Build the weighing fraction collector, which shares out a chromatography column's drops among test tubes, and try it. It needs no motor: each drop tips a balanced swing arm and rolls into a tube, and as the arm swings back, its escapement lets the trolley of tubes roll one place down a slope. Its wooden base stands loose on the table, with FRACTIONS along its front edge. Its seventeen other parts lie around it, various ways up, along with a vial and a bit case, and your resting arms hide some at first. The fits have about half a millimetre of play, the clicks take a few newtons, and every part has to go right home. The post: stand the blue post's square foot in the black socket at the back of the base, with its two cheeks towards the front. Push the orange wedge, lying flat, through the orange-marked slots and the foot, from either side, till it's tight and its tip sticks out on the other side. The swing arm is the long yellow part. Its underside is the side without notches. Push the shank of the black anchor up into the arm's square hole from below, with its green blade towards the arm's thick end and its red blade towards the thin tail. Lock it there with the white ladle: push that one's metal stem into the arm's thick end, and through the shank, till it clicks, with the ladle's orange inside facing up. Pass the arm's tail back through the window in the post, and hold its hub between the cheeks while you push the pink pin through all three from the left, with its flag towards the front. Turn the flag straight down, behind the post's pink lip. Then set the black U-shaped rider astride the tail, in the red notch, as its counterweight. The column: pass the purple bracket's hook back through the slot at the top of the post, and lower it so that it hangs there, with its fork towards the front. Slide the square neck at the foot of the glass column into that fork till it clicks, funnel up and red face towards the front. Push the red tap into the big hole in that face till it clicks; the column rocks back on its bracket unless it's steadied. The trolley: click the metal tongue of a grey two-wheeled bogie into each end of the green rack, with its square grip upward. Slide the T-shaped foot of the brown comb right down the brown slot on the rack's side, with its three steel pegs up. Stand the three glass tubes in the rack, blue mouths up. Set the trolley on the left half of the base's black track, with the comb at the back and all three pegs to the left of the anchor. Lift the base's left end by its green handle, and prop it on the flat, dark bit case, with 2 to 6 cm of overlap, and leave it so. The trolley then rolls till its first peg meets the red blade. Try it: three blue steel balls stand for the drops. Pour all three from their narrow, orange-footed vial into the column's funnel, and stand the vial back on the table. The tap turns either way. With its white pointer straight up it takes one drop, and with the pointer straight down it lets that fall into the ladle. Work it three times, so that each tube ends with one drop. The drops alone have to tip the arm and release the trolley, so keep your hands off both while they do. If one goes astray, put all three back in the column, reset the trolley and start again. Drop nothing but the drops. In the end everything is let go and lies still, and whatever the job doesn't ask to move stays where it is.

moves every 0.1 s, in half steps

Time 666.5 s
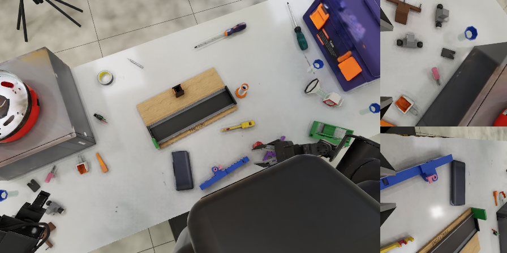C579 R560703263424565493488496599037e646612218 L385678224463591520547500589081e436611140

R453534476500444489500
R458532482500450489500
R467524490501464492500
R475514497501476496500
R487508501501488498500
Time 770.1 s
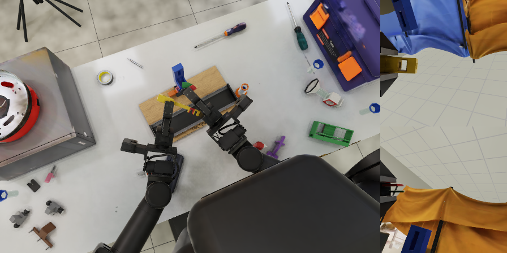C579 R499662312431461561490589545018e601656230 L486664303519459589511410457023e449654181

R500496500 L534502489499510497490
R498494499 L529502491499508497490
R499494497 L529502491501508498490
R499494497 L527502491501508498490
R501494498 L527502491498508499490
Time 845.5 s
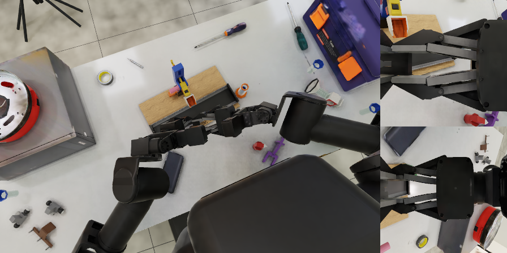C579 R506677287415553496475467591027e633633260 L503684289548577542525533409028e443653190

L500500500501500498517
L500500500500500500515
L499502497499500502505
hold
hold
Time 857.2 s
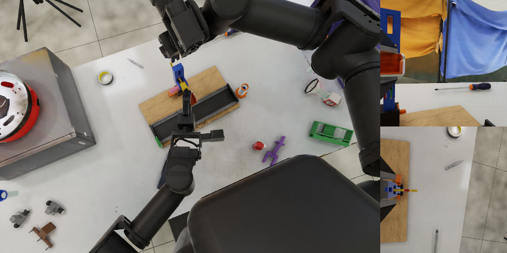C579 R488656340483595528587501550028e578607312 L499691318503514599508599485028e456658195

R481608534494508493490
R489602519495504496490
R497580509e481510495
R500556506e488504498
R502524507
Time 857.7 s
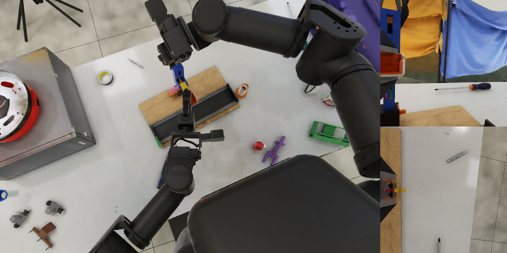C579 R485676344486596525588501548028e572610310 L499691318503514599508599485028e456658195

R501506503
hold
hold
R499504502
R499506502497500501490
R501506503
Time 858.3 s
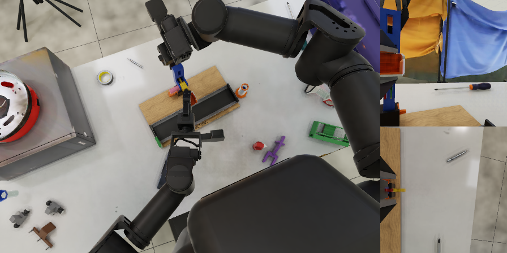C579 R485677345486596525588501548028e571611310 L499691318503514599508599485028e456658195

R501506503
R501506503
R500506500
R500508500
R501508498
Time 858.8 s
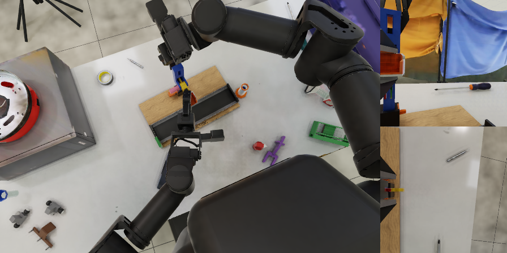C579 R485678345485596524588501548028e571611310 L499691318503514599508599485028e456658195

R503508499
R502506501
R502506501e499492504
R502506501
R503504503
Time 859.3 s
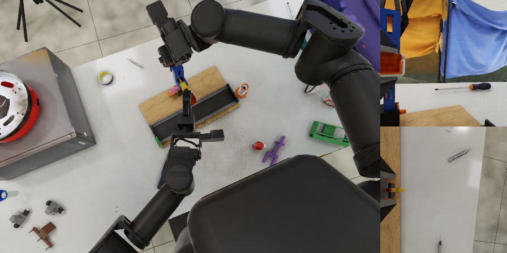C579 R485680345485596524588501548028e571610310 L499691318503515599508599485028e456658195

R500504504
R500504504
R501504503
R500504500
R500506500
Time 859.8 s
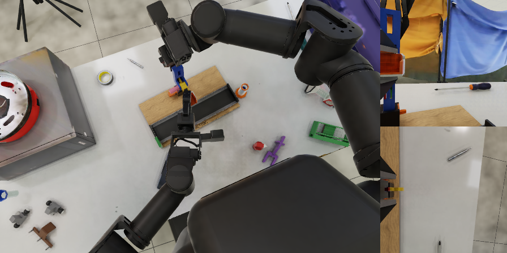C579 R485681345485596524588501548028e571610310 L499691318503515599508599485028e456658195

R500508500
R500508500
R502506501
R502506501
R502506501
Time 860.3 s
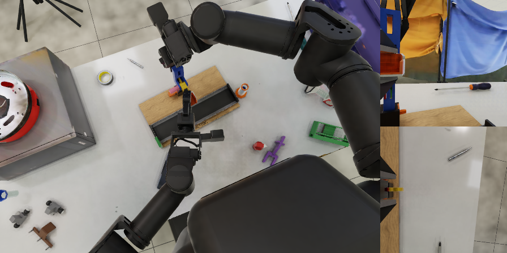C579 R485682345485596524588501548028e570611310 L499691318503515599508599485028e456658195

R502508501
R500508500
R500508500
R500506500
R500506500
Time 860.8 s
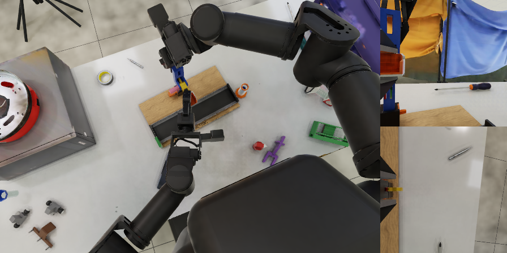C579 R485684345485596524588501548028e570611310 L499691318503515599508599485028e456658195

R500506500
R500508500
R500510500
R501508498
R503508499
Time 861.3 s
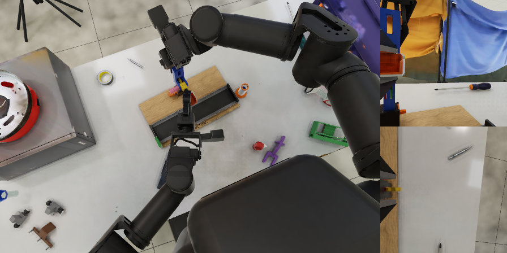C579 R485685345485596524588501548028e570612309 L499691318503515599508599485028e456658195

R503508499
R503508499
R502510501
R502510501
R501506498
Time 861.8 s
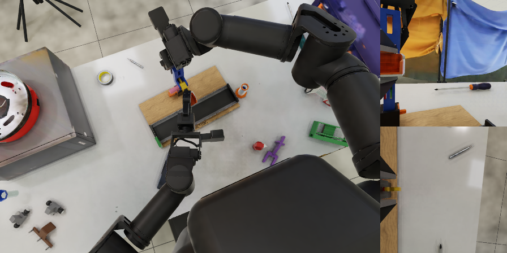C579 R485687345485596524588501548028e570612309 L499691318503515599508599485028e456658195

R501504498
R501506498
R501506498
R501506498
R501506498
R503506499
R500500500
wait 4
R500500500500500500517 L500500500500500500517
R500500500500500500517 L500500500500500500517
R500500500500500500515 L500500500500500500515
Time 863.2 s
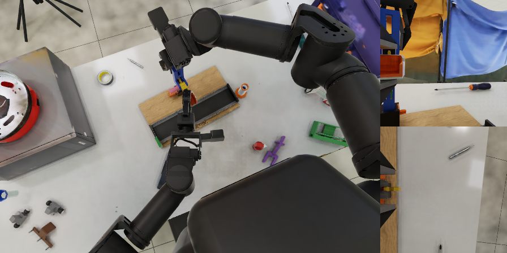C579 R485687345485596524588501548041e569612309 L499691318503514599508599485041e456658195

hold
hold
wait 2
L500498487
L499496474
L499496457
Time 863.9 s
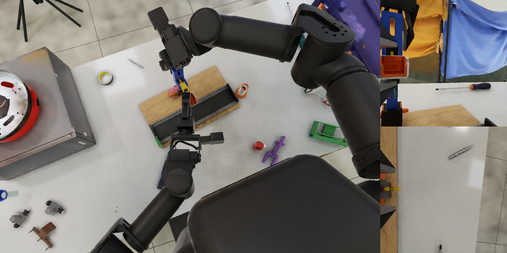C579 R485687345485596524588501548043e569612309 L499690315503514599508599485043e455657192

L500494447
L489486438498498493500
L477478436496496488500
L442476443488490468517
L417478448483484449517
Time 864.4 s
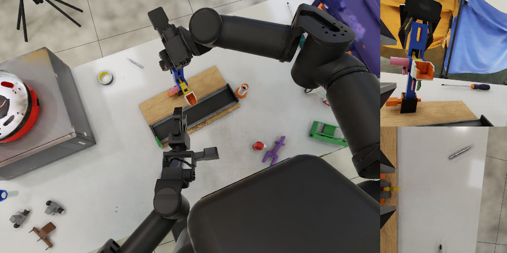C579 R485687345485596524588501548043e569612309 L493687301502519598522596481049e449653180

L405476457484480445511
L409480462484482445500
L410484467484482445500
L409486469483480447500
L409488469483480447500
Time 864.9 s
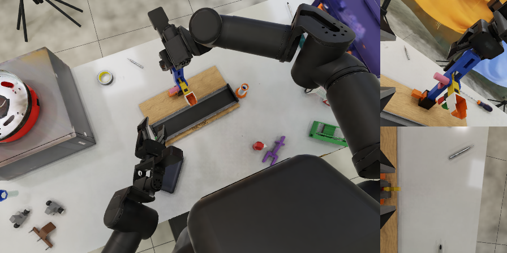C579 R485687345485596524588501548043e569612309 L469683291501537593574562475059e438640163

L410490471483480447500
L408492472483480447500
L408492472483482447500
L413494475483482453500
L421494477485482458500e525498477
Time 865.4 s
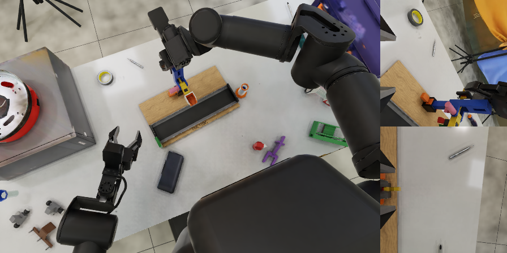C579 R485687345485596524588501548043e569612309 L450682284508550586596518480059e438633154

L440496484490486469500e522504487
L453498489493490478500
L477500494495496490500
L488500498
hold
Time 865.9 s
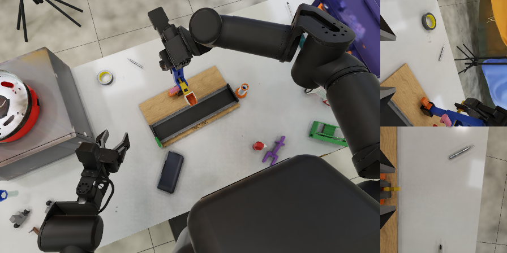C579 R485687345485596524588501548043e569612309 L441682282512553584599500487059e440633152

hold
R503488497
R504478495
R505448493
R503424491
R502398484503502503471
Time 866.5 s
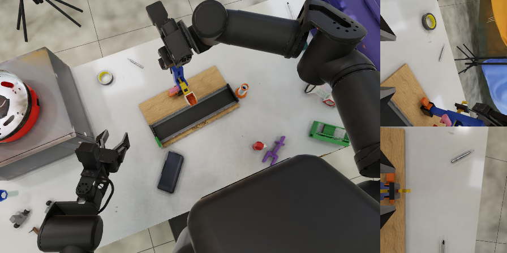C579 R486676342486596524588501547039e574610310 L441682282512553584599500487059e440633152

R506386477504506501471
R538408467508514503481
R568434459509520503495
R592498457506524502500e603500491
R597540461508524503500e602502484
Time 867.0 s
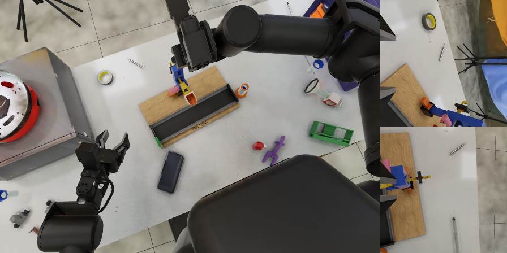C579 R500661333489594532595501531015e591608310 L441682282512553584599500487059e440633152

R608558461508524496500
R603556451505524498500
R602540437504524500500
R603528427504524500500e581496466
R588504422503518499500e557448491
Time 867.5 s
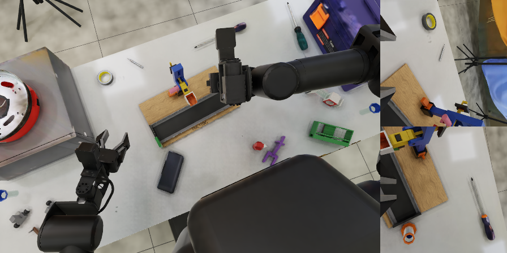C579 R526671319497592539600499509015e612610302 L441682282512553584599500487059e440633152

R578486420503514497500
R571502439506512496500
R572532448504512495500e518474496
R554564481501508496500
R533584510499504497500
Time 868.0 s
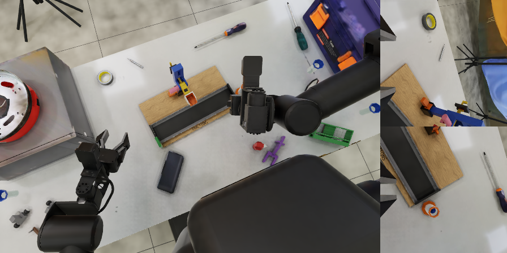C579 R540676308502591542600498499015e618601302 L441682282512553584599500487059e440633152

R521572523
R513550517
R503524510
R504508501
hold
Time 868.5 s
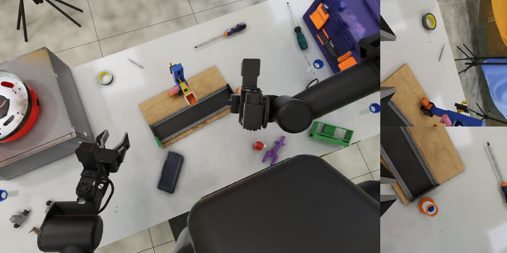C579 R543686312503591542600497497015e620603300 L441682282512553584599500487059e440633152

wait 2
R512500485498494512500
R520498473495488524500
R542498456493486538500
R549496443490484550500
R562504435491492548500
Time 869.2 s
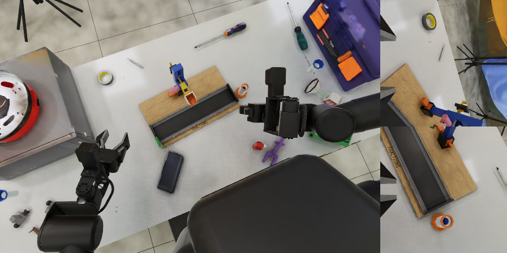C579 R547685303471589536596527510015e639597284 L441682282512553584599500487059e440633152

R561506437491500548500
R567522427490516543500
R576534428493534536500
R566538426493536519500
R554534435493534502500
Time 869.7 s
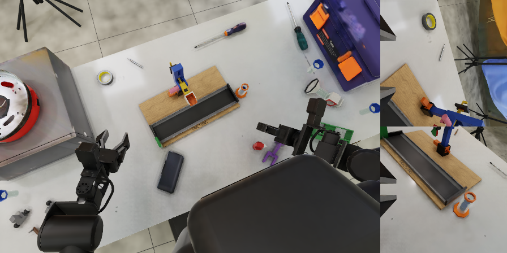C579 R564690287449574544579560491015e650592263 L441682282512553584599500487059e440633152

R533524446495528496500
R529522451496524492500
R525524454497522486500
R525530454494522481500e459592525
R518528458494518481500e471578498
